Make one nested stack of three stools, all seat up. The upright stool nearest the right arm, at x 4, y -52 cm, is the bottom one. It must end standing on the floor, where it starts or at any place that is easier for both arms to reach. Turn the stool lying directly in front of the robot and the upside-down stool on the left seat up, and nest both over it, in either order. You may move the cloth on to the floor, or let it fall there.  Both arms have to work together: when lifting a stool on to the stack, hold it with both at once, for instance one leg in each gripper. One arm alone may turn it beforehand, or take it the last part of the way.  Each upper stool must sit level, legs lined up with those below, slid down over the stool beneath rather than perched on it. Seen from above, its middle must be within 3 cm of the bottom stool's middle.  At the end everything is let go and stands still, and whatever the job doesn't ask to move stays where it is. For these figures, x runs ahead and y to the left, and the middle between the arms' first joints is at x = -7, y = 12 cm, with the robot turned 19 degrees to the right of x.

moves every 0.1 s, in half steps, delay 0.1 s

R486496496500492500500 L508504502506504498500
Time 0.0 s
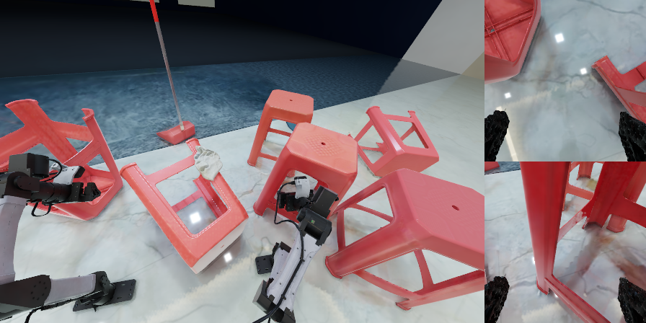C546 R562642347487553584599501515094 L360645334495588547599498515094

R474492492502484500500 L516510504512510496500
R446480485506464500500 L534520510528520492500
R420468477510446502500 L552516513544532489500
R404448475526428496500 L568512519564542487500
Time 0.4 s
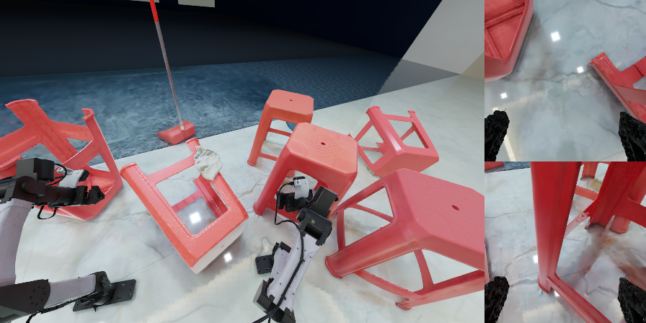C546 R559641346482553583598500521094 L363651333500587548599494511094

R398438475538418491500 L576506529578550487500
R424432483556426477500 L582506535584556489500
R450424493570440465500 L585500539590560489500
R484422500579460451500 L583492537592562491500
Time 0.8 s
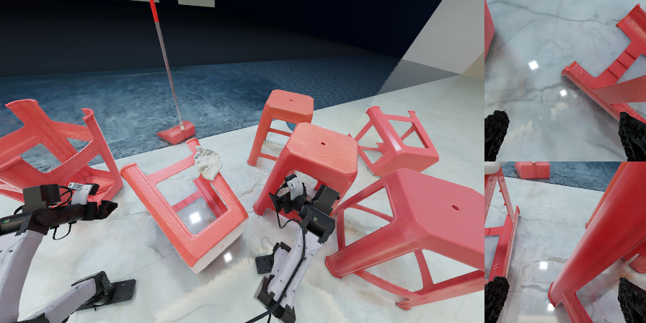C546 R550634345460542581585485550094 L374662333519571568598484490094

R502418504585472441500 L582486529594564493500
R524420504585486429500 L582478519592564497500
R534426502579496421500 L582474509590564501500
R546432497569506415500 L578466503582560505500
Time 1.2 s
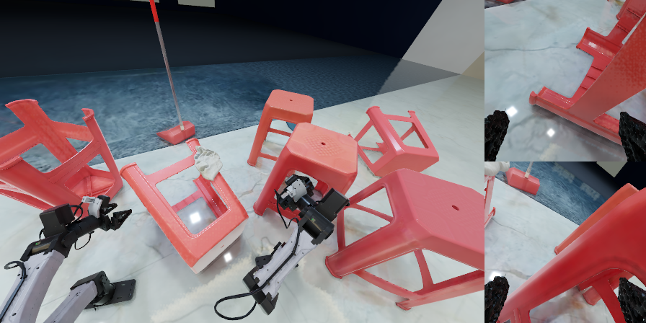C546 R555625347465523591572445542094 L385671335542543580590484461094

R554436495559512411500 L576464499574556509500
R560442491547522407500 L564458499562546511500
R564448489537528408500 L556462499550538509500
R558458485525530414500 L536466498536524508500
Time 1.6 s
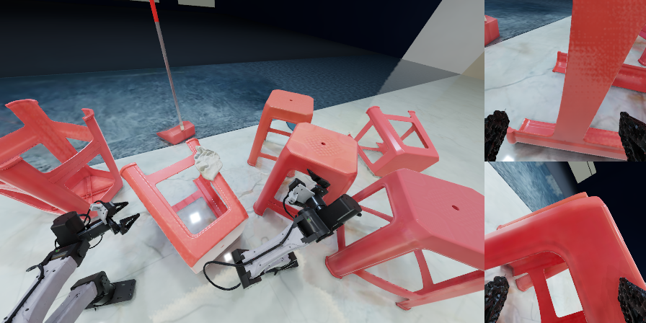C546 R568616347487509599545412514094 L393671336559521578580499440094

R554462485517532420500 L524476496524516506500
R540472487511526436500 L516480494516512504500
R528482490507522450500 L514486494512510502500
R518486494504514468500 L514490494508510502500
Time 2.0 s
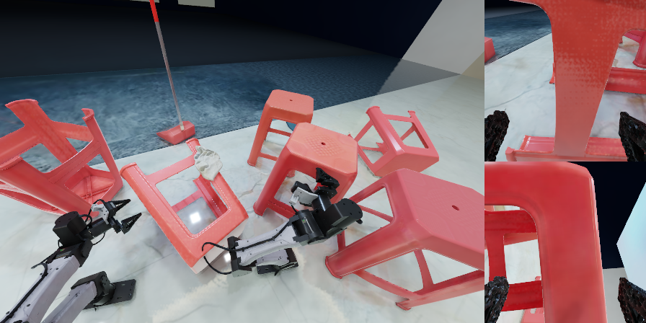C546 R577611345505502600512401501094 L395669337563515576577506436094

R510490496502510480500 L514492494506508500500
R508496498500508490500 L512494492504508500500
R506500498500506494500 L512494492504508500500
R504500498500506496500 L512494492504508500500
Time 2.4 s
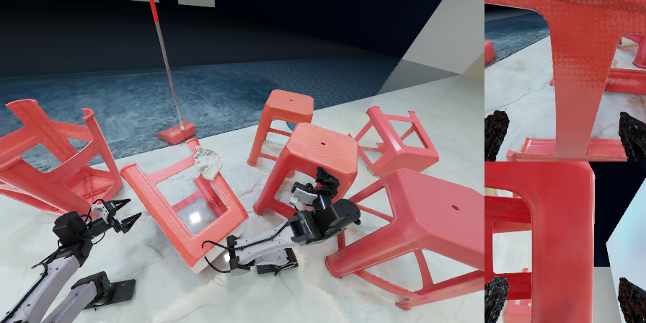C546 R578609344509500600502400500094 L396669337563515576576507436094

L512496492504508500500
L512494492504508500500
L512496492504508500500
L512496492504508500500
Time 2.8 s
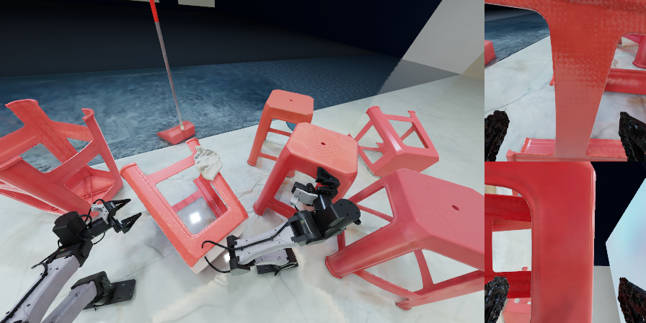C546 R578609344510500600501400500094 L396669337563515576576507436094

L512494492504508500500
L512496492504508500500
L512494492504508500500
L512496492504508500500
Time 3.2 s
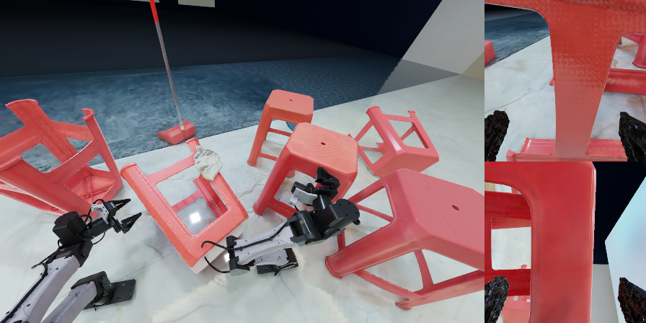C546 R578609344511500599500400500094 L396669337563515576576507436094

L512496494504508500500
L512496492504508500500
L512496492504508500500
L512496494504508500500
L512494494504508500500
L512494492504508500500
L512494492504508500500
L512494492504508500500
L512494492504508500500
L512494494504508500500
L510496494504506500500
L508496496504504500500
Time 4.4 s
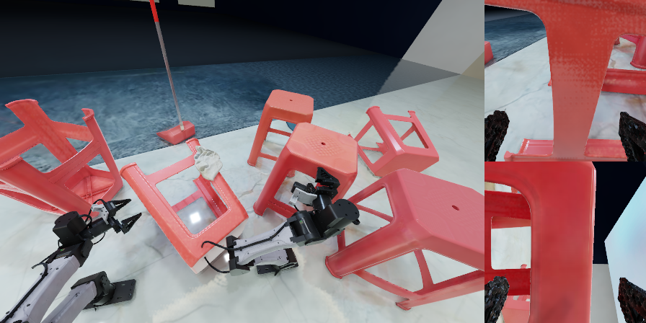C546 R578609344511500599500400500094 L396669337564514575575507435094

L506496496
L506498496
L506498496
R500502506 L510498500
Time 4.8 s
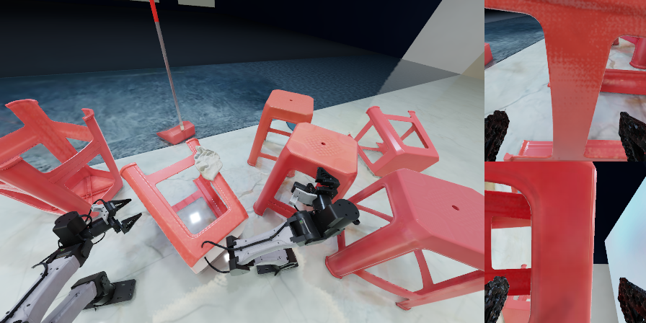C546 R578609344511500599500400500094 L396669337564514575575507434094

R502500510 L514498504504504498500
R504500522 L524496514508504496500
R508498532 L526498526508502494500
R519498542500506500500 L528494534510498492500
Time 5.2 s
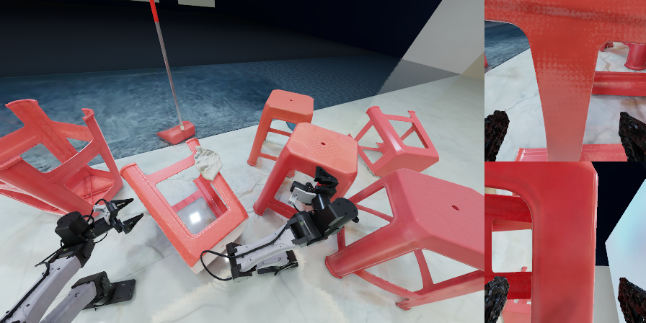C546 R577610346508500600500400500094 L400668337568511572572509431094

R533496546500512502500 L523492542510494492500
R545496553500518502500 L521486542514490492500
R549496557500518502500 L521478544516490492500
R545492555502518500500 L517478540516488492500
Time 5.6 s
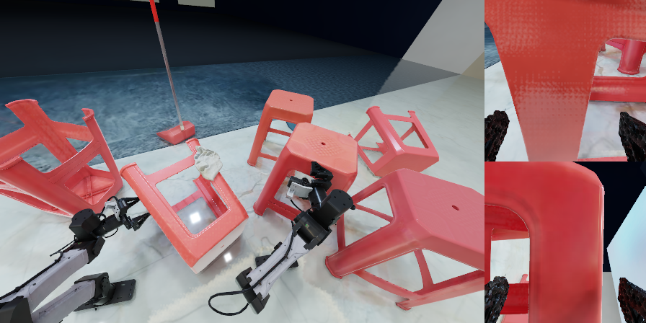C546 R576610353505501600502400501094 L407670341572508569569506428094

R541488549504518498500 L511478538514488494500
R533484538506514498500 L504478530514488494500
R526482530508512498500 L500480526512488494500
R520480522508510498500 L496482522510488496500
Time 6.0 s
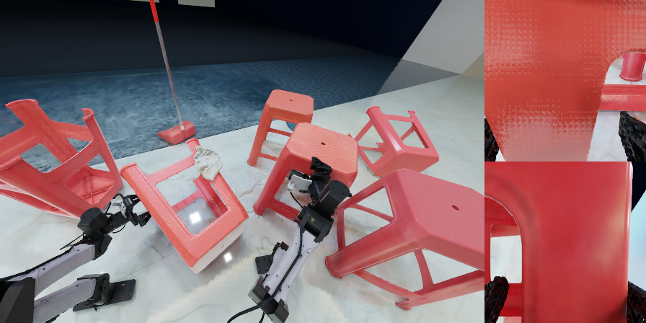C546 R580612359510504599502400503094 L411670345572504569569508428094

R514480520508506498500 L496484518508490496500
R510480516508504500460 L494488514506490496460
R508480512508502500460 L492492514504492498460
R506490510504500502460 L492494512502492498460
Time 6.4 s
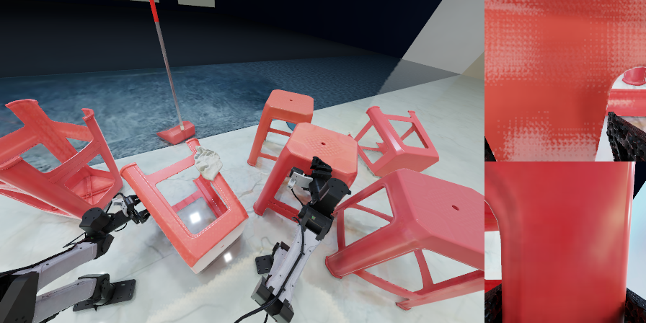C546 R581610361514500599500400500072 L411668346571501570570509429065

R504500510500500504460 L492494510500492498460
R504500510500500504460 L492494510500492498460
R504500510500500504460 L496496506500494498460
R504500510 L496496506500496498460
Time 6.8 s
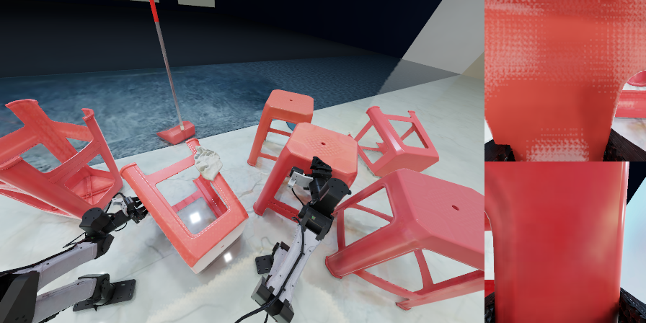C546 R581609361514500599499400500068 L411668347570501571571510430043

R504500510 L496496506500496498460
R504500510 L496496506
R506500510 L496496506
R506500508 L496496506
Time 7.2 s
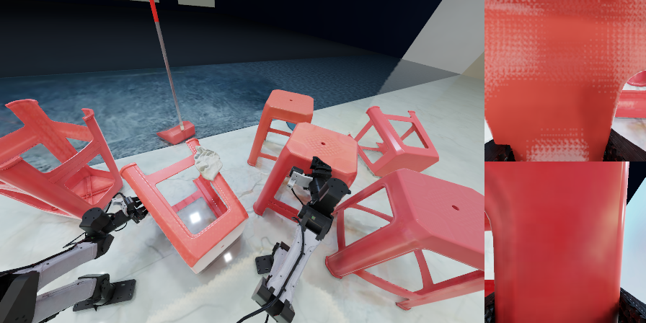C546 R581609361514500599499400500068 L411668347570501571571510430043

R506500508 L496496506
R506500508 L496496506
R506500508 L496496506
R506500508 L496496506
R506500508 L496496506
R506500508 L498482508496498494490
R506500508 L498470512490500490490
R506500508 L498450524478500484490
R506500508 L500430536466500476490
R506500508 L501412546452500467490
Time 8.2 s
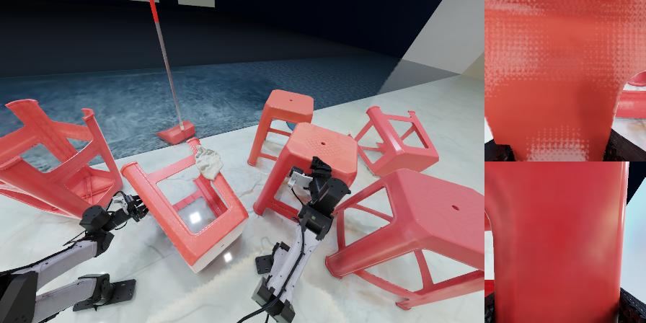C546 R581609361514500599499400500068 L411667349571503571570509430043

R506500508 L499402548437500457490
R506500508 L497398552433498455490
R506500508 L497404554431498453490
R506500508 L497412554431498455490
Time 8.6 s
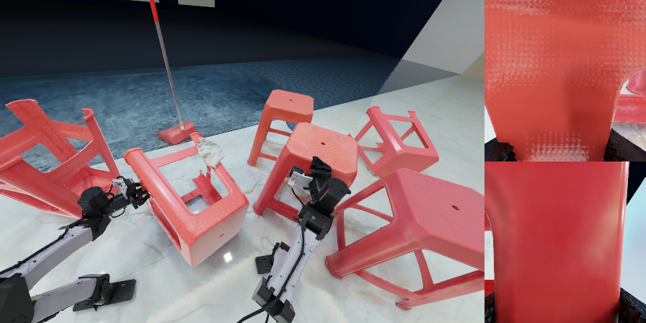C546 R581609361514500599499400500068 L410655358569511571572498430043

R506500508 L497416552435500455490
R506500508 L497418550437500457490
R506500508 L497418548439502457490
R506500508 L495418546441502457490
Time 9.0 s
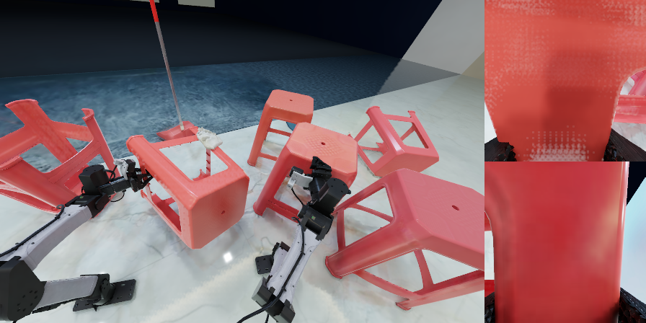C546 R581609361514500599499400500068 L409646371568520571573482435043

R506500508 L493418544443502455490
R506500508 L489422542445500455490
R506500508 L485422540447500455490
R506500508 L478428536451502453490
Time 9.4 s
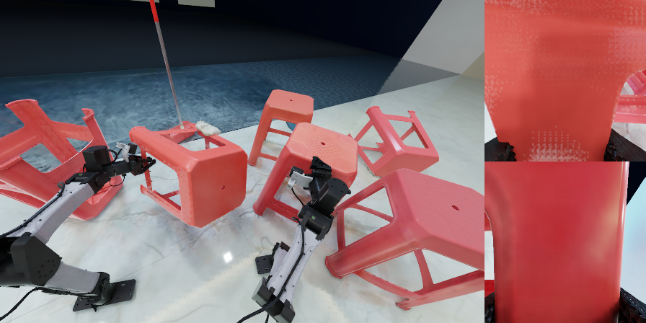C546 R581609361514500599499400500068 L407640383567529569574467442043

R506500508 L474430532453502451490
R506500508 L468436526457504449490
R506500508 L466438522459504447490
R506500508 L466442514463506444490
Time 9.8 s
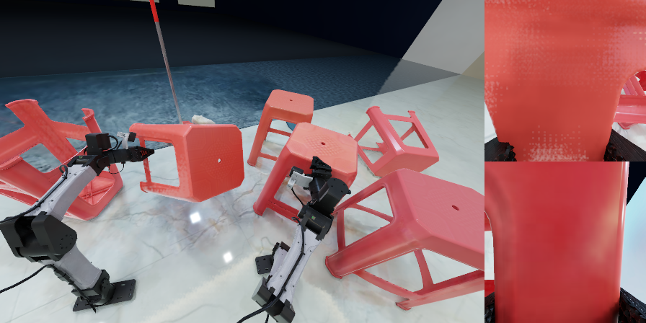C546 R581609361514500599499400500068 L401638395566535567574451453043

R506500508 L468442508465508442490
R506500508 L474444500467510442490
R504500508 L482444496471512442490
R506500508 L490444488475512442490
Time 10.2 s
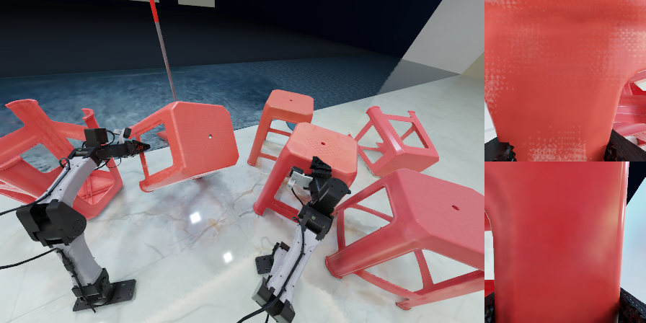C546 R581609361514500599499400500068 L392641403565536567569436467043

R506500508 L496444482479512444490
R506500508 L502444474487512444490
R506500508 L508444470493510446490
R506500508 L509450456501510448490
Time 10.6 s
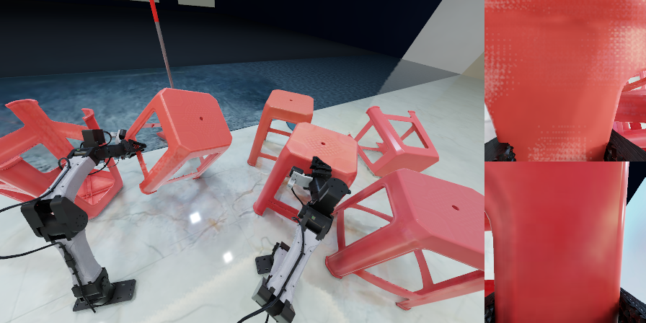C546 R581609361514500599499400500068 L385646407562536569563424483043

R506500508 L509450442509508452490
R506500508 L519448426519510460490
R506500508 L529444422530512466490
R506500508 L535442418538514471490
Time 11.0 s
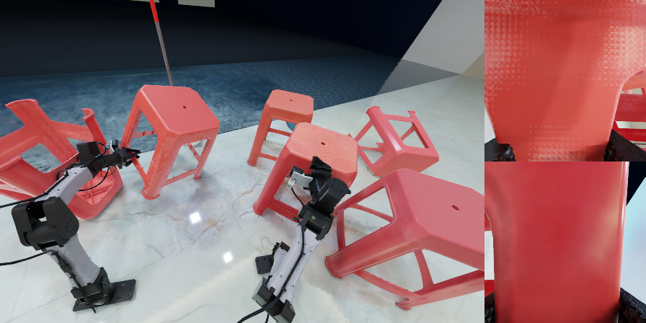C546 R581609361514500599499400500068 L376655403558531576549413498043

R506500508 L535442418542512475490
R506500508 L531440418544508479490
R506500508 L531438418546506483490
R506500508 L529428418546500485490
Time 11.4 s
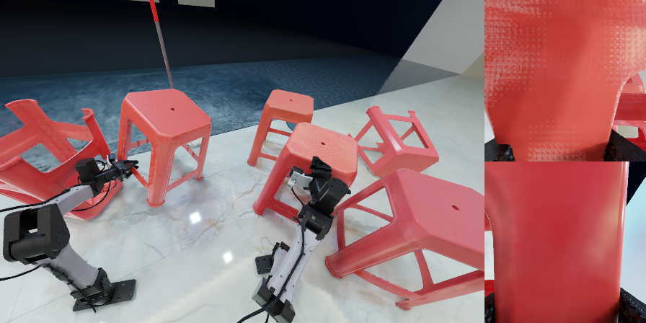C546 R581609361514500599499400500068 L376665393553521582537407500043

R506500508 L525420418548494489490
R506500508 L515416418548490491490
R506500508 L501412422548486493490
R506500508 L489418426548488493490
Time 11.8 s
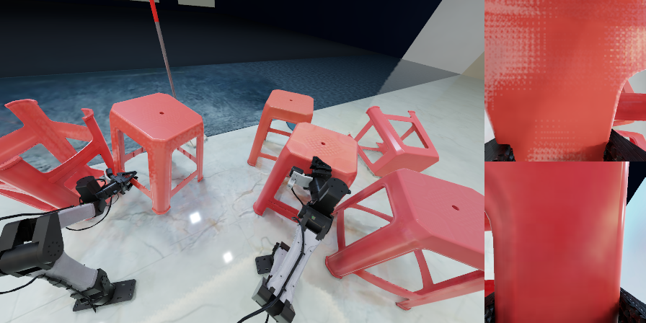C546 R581609361514500599499400500068 L376673381543515589527404504043

R506500508 L479422430548488495490
R506500508 L469454432540492493490
R506500508 L461482437534492492490
R506500508 L459500447530494494490
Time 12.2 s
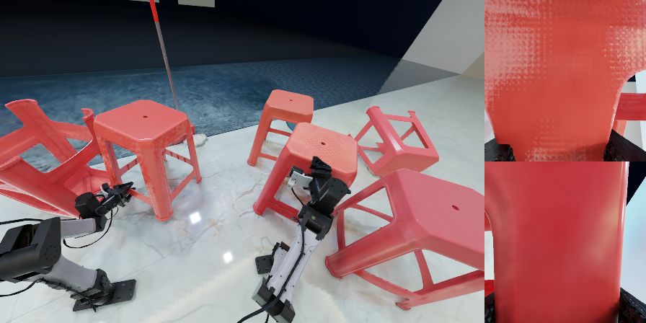C546 R581609361514500599499400500068 L373682371534514593511401511043

R506500508 L461518459526498496490
R506500508 L472522466518502500490
R506500508 L478530470508500496490
R506500508 L484518476
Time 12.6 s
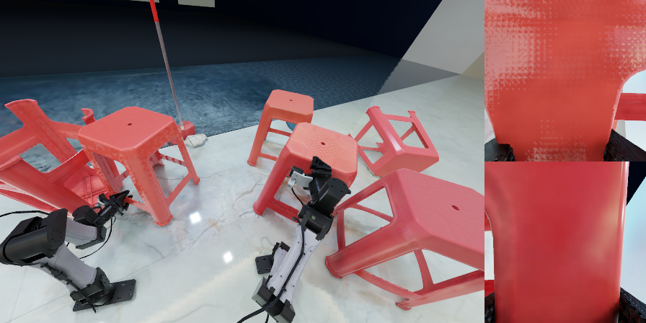C546 R581609361514500599499400500068 L369690365533507594503400507043

R506500508 L488510482
R506500508 L488506486
R506500508 L488504488
R506500508 L488504488
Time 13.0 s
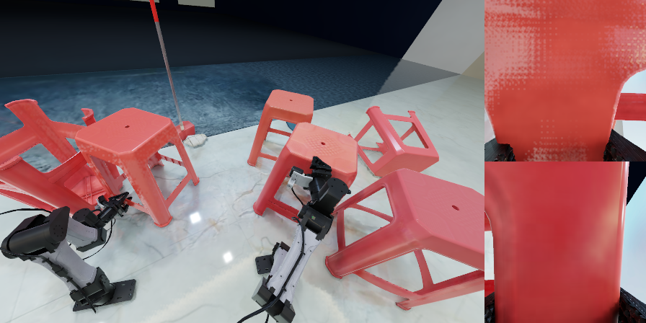C546 R581609361514500599499400500068 L369691364533506594503400505043

R506500508 L488504488
R506500508 L488504488
R504500508 L490504488
R486446500514496492490 L496502494
R468392490530490480490 L504498502500502500490
R440332483546484475490 L502498504500502500540
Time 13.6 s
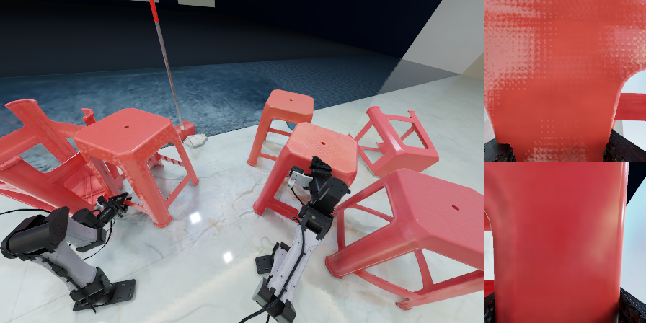C546 R581609362514500599500400500068 L368691364533506594503400505043

R412274469564478471490 L502498502500500500540
R392262469566476479490 L498498498500500500540
R384262464568476487490 L496498494500500502514
R387262456570480495490 L490498488498502504509
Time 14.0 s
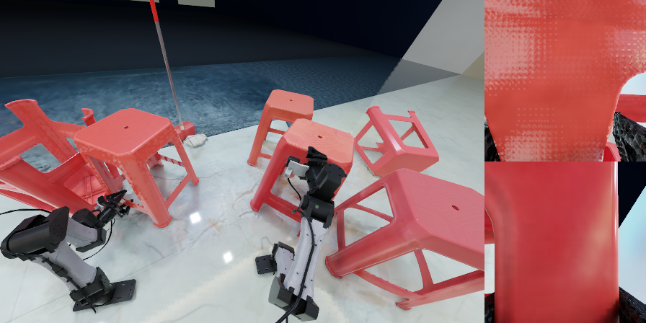C546 R574603370508503600502400503068 L368691364533506594501400506088

R399260453574484503490 L484496482
R417264455576492509490 L484496476496502504500
R435262453580500515490 L492494472494506504500
R447272445582506521490 L500496472494508504500
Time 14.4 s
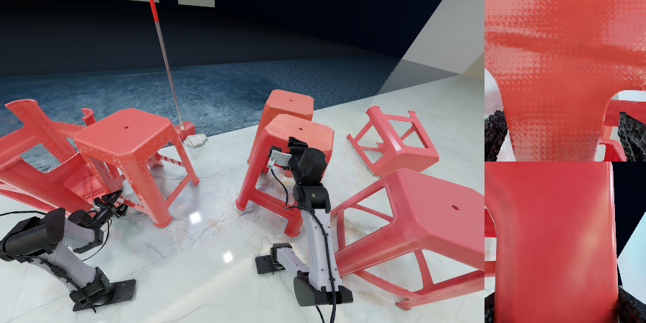C546 R555599377496508600505400508068 L364691362529506595499400507093

R453278439582508527490 L504500474494510506500
R455286441582510529490 L510506480494510506500
R453290449580510535490 L514506484496510506500
R451296459577508537490 L514502488498510506500
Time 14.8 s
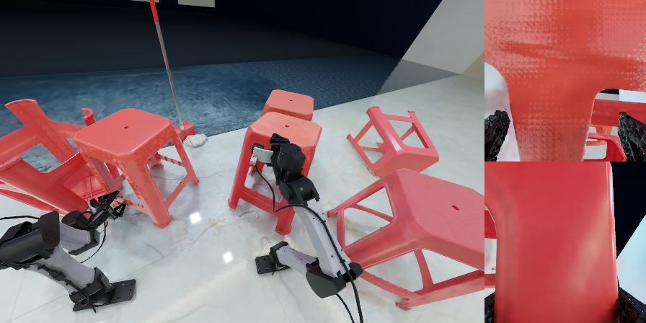C546 R540599379498508600501400508068 L362690360529508595499400509093

R454300465573510541490 L514500488500508506500
R456306473567510543490 L512500490500508506500
R456310477561512545490 L512498490500508506500
R456314481555514547490 L512498490500508506500
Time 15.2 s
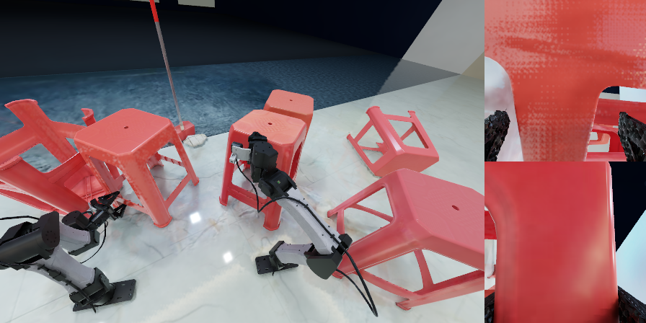C546 R521600383499505600497400505068 L362691360530509595499400510093

R456320483551514547490 L512498490500508506500
R468324480547514547490 L512498490500508508500
R482326478545514547490 L512498490500508506500
R508328474543514547490 L512498490500508506500
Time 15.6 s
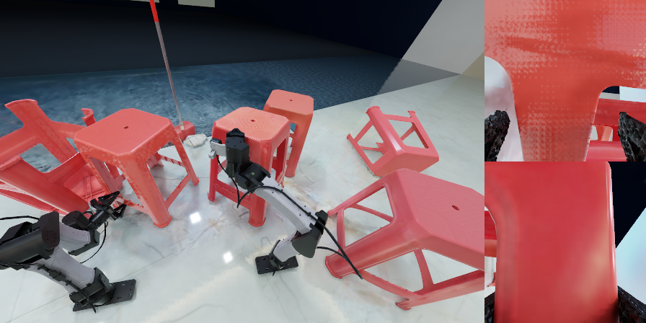C546 R502601387501505600496400505068 L362691360530509595499400510093

R528330472543514545490 L512498490500508508500
R535362462538512535490 L510498490500508508500
R531398456532510526490 L512496490500508506500
R517432440526510520490 L512496492502508506500
